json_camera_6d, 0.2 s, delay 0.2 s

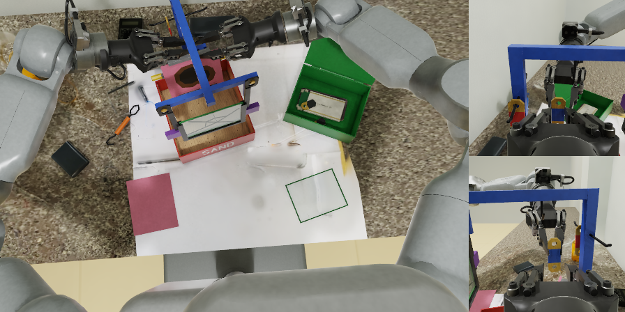R -75 -240 866, -96 21 19, -16 -96 24, 36. L -105 -240 849, 89 -18 41, 31 91 -27, 22. Camera 1044, 0 -24 -97
{"right": {"position": [-0.075, -0.240, 0.866], "rotation": [-0.236, -0.199, -0.951, -0.157, -0.958, 0.240], "gripper": 0.036}, "left": {"position": [-0.105, -0.240, 0.849], "rotation": [0.323, -0.373, -0.870, 0.312, 0.910, -0.274], "gripper": 0.022}}

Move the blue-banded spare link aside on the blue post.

{"right": {"position": [-0.088, -0.237, 0.872], "rotation": [-0.244, -0.199, -0.949, -0.147, -0.960, 0.239], "gripper": 0.036}, "left": {"position": [-0.105, -0.240, 0.849], "rotation": [0.323, -0.372, -0.870, 0.312, 0.910, -0.273], "gripper": 0.015}}
